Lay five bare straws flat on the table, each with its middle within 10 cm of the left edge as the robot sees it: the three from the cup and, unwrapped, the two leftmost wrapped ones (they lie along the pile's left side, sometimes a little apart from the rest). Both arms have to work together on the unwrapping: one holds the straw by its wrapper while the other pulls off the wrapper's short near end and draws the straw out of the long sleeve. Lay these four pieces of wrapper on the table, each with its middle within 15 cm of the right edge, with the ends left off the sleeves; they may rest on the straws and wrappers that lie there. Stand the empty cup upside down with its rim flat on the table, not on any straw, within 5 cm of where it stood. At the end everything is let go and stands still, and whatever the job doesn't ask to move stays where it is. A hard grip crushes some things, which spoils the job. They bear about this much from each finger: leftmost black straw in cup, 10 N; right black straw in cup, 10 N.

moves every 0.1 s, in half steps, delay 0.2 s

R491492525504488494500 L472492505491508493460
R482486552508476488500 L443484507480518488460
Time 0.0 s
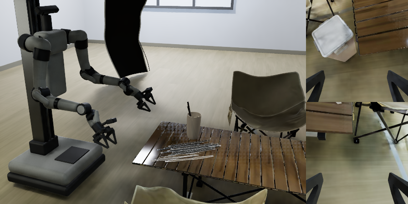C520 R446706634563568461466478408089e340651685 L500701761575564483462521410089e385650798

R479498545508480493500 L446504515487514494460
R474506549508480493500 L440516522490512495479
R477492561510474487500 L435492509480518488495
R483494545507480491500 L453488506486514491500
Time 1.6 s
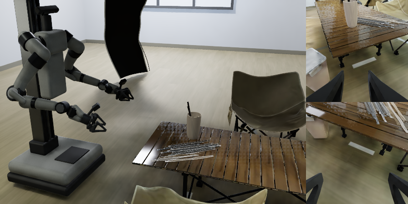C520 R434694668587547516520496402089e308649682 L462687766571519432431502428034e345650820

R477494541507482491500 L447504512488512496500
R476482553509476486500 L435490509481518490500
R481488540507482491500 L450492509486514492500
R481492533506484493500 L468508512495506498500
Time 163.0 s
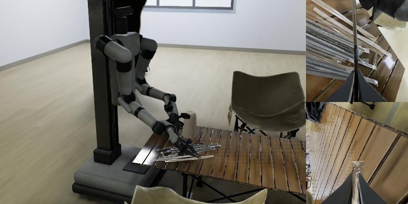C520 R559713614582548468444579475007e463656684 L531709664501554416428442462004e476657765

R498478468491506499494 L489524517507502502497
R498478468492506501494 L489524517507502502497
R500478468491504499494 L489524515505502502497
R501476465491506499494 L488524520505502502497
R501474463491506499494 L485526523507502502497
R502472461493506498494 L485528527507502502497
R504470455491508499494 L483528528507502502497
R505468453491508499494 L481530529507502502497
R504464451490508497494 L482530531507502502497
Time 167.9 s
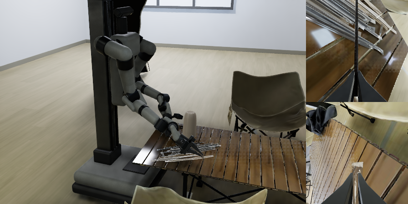C520 R561705604580546460443578475006e470653683 L522716680500557418429442460004e467654778

R505500507
R504500505
R504500505
R504500505
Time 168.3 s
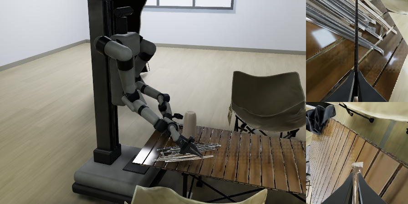C520 R560705604580546460443578475006e469654683 L522716680500557418428443460004e467654778

R505500507
R504500505
R504500505
R504500505
R504500505
R504500505
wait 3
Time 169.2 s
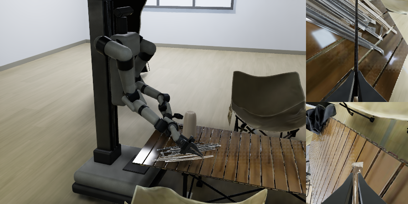C520 R561705604580546461443578475006e469654683 L522716680500557418428443460004e466654779

R501504502494492507494 L491482521497500493497
R499508503486484514494 L483464543493498483497
R497508499486484514494 L476470548494498485497
R495508498487484516494 L477480552495500487497
R499508503483482517494 L501470558492498480497
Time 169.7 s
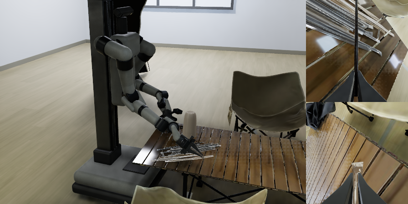C520 R561706605579548462440573468006e468654682 L523710685506554416424448461004e464652783

R499506503486484514494 L508472548493498481497e501464562
R497506499486484514494 L504476543492498484497e511460562
R497508497485482517494 L513474555491498478497
R499504498486484514494e499500486 L518478553494496479497
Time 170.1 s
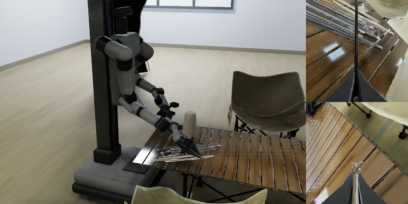C520 R560709606577554466437561453006e465655678 L523704696514547413417457464004e459645795

R499504498486484514494e499500486 L507478546493498483497e507462546
R502504499486484514494 L508468548488498479497e517454554
R504500500486484514494 L518476553494498479497
R501502497484484515494 L516480552495496481497
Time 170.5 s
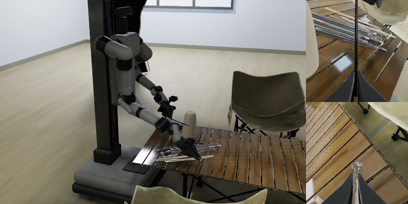C520 R559711606575559469437549440006e463655675 L528697707524538411411471464004e459638804

R497506499483482517494 L515478556492494480497e509464533
R497506497487486516494 L512484547492496484497e523466532
R496510495487484516494 L519488548496494484497
R499516498483480517494 L533480556495488481497
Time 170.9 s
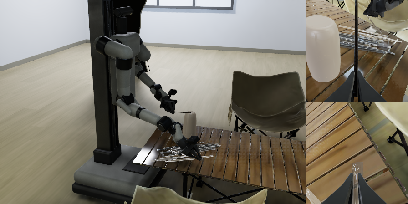C520 R559712607572563471439536429006e461655671 L532692716531529409408483464004e463631811

R497526497483482517494 L536490555498484484497
R498532494485484517494 L535500546502482489497
R500534494487486511516 L542504537502476493497e519494504
R503528492488488509516 L545512534503472497497e522498500
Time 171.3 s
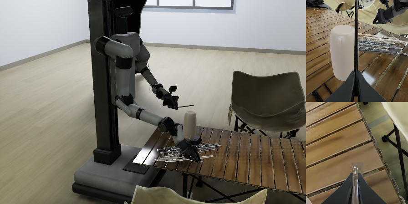C520 R558719607567569472445520419006e461654666 L540689726542523412411495456004e470626815

R503512492493494505513 L547518522505468502497
R506498493 L553520516507466506497
R506486493 L554526511507464508497e512524482
R506480493 L552528508509462507497e513528478
